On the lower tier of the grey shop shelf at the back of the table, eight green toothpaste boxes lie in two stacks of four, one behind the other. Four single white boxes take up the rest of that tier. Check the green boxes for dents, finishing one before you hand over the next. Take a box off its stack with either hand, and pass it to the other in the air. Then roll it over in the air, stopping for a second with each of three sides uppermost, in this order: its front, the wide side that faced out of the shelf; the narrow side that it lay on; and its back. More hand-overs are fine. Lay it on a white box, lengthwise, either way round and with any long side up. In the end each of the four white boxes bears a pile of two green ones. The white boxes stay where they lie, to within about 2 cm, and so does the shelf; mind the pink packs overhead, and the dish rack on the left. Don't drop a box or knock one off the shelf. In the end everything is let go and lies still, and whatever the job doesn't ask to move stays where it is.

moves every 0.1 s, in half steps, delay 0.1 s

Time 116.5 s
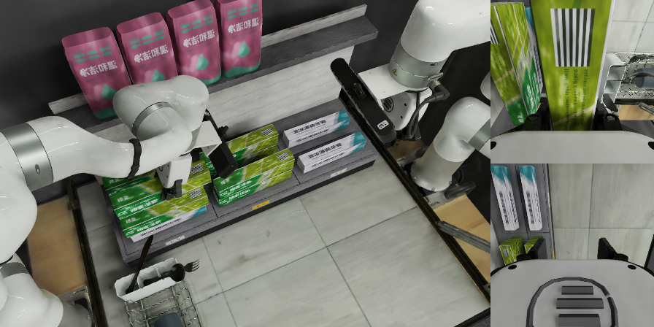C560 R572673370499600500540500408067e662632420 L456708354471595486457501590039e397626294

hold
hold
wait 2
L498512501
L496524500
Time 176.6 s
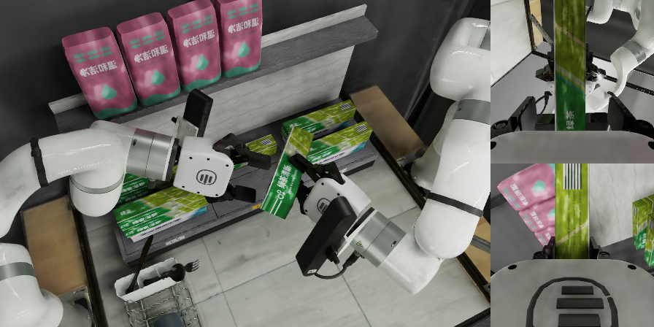C560 R523670349430500571473593474039e620631385 L512662335596525489473593474080e371631279

R500500500516500483490 L476512507505504504493
R500498500525500476490 L478516511510506508494
R500500500532500469490 L477514509513508511500
R500500500527500474490 L477512509516510514500
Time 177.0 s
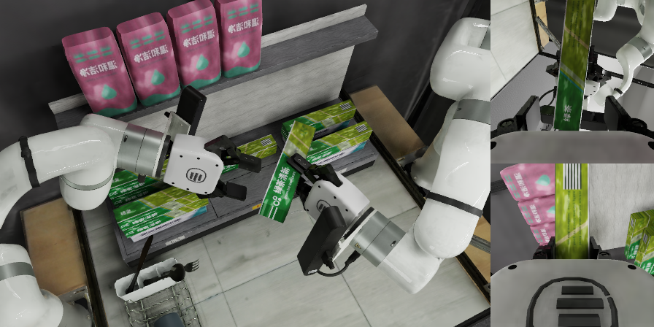C560 R523670349430500571492599492039e620631385 L507665336594531485466593483073e369632277

R500500500517500482490 L477510509517512513500
R500500500508500490490 L478508511517512513500
L478512511517510513500
L478510511517510513500
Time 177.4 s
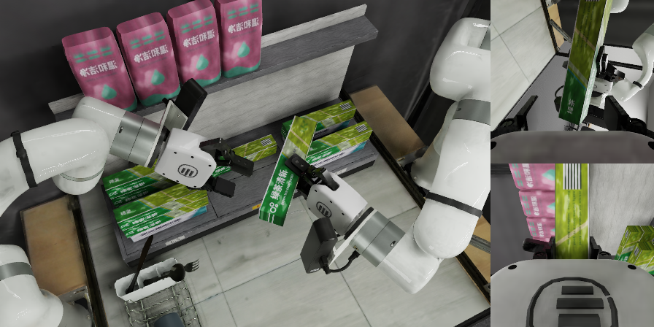C560 R523670349430500572500600500039e620631384 L503667338588543482456590499073e370632276

L477512509518512515500
L478510511518512515500
L479510508517512513500
L479510508517512513500
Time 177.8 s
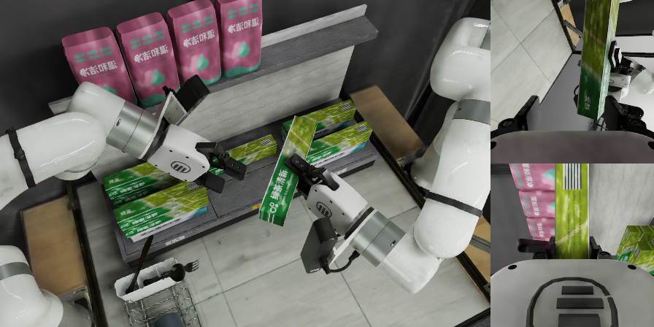C560 R523670349430500572500600500039e620631384 L498670339581555480447583516073e371631276

L477512509517512516500
L480510510517512513500
L480510510517512513500
L479512508516512514500
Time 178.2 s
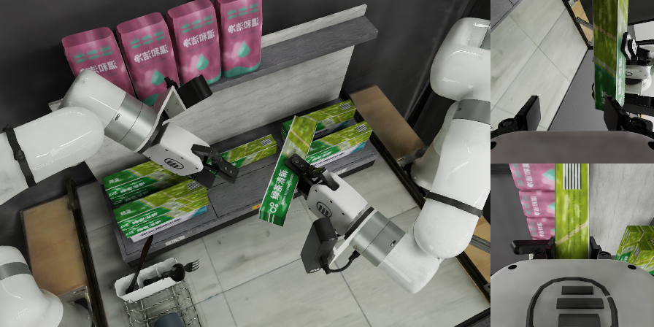C560 R523670349430500572500600500039e620631384 L494672340574565481442575530073e372631276

L481510507516510511500
L489506505512506509500
L496502500507506508500
R511504503494504490490 L492506502506506506494
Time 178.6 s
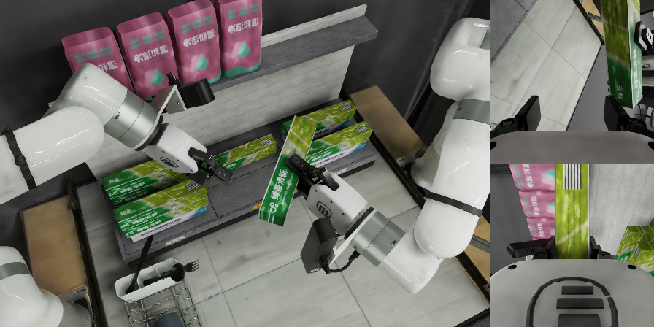C560 R523670349430500572500600500039e621631385 L491674341567572483438567542073e373631275

R522508505487506482490 L487510506507504503494
R525502506482506478490 L484512505509506506500
R525504506481508472490 L483514506513508511500
R525500506479508473490 L485512507517510513500
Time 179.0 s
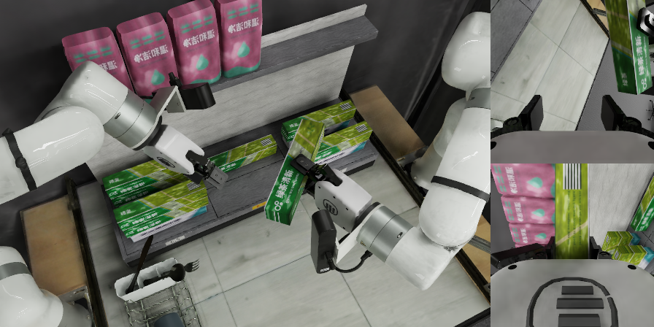C560 R528673351436521574519597488039e625629386 L488676342561577485437559550068e373631275

R525502506479508473490 L486510504516512514500
R526502508479510473490 L488510503516514514500
R523504507479510473490 L487512506518512515500
R521502508479508473490 L486512504518512515500
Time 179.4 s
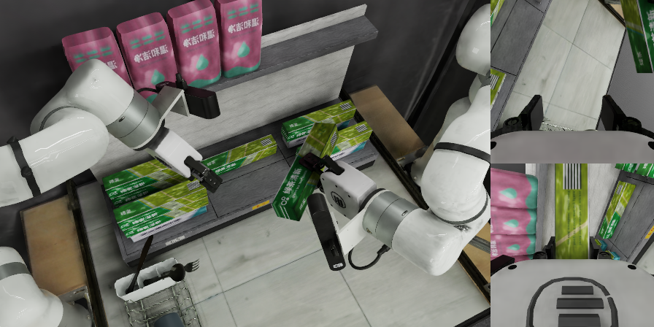C560 R534675352449546573539588472039e629628388 L484678343551585491437545563068e374631275

R523502507479508473490 L485510502517514513500
R524502509479510473490 L486510504517512513500
R524504509481510472490 L486510504517512513500
R522504510481510472490 L486510504517514513500
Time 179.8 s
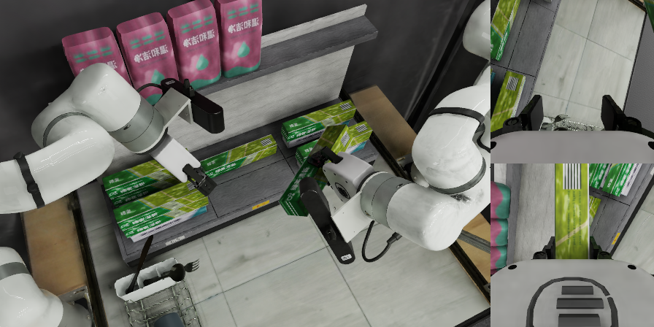C560 R540677353466566567555572457039e631628389 L481680344542591498440529574068e374631274

R523504507478510471490 L484510505517512513500
R521504508479510473490 L486512504518512515500
R520504509482510474490 L485512502516512514500
R510502505488506484490 L493508500508506509500
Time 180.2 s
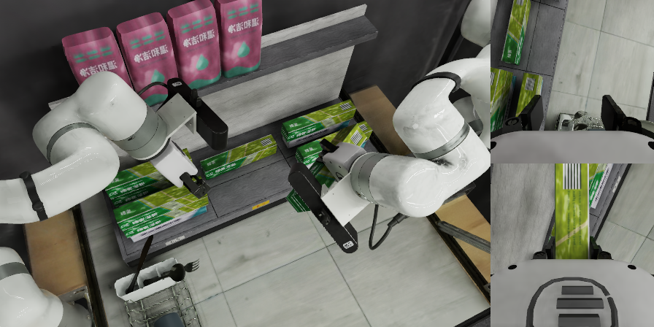C560 R546679354487581557565551443039e630628389 L478682345532594506445513582068e374631273

R508502505489504486490 L492508502509506506500
R518506503488506479490 L490510503512510509500
R514504508487508482490 L489510502511508510500
R511504507488506484490 L489506502510506508500
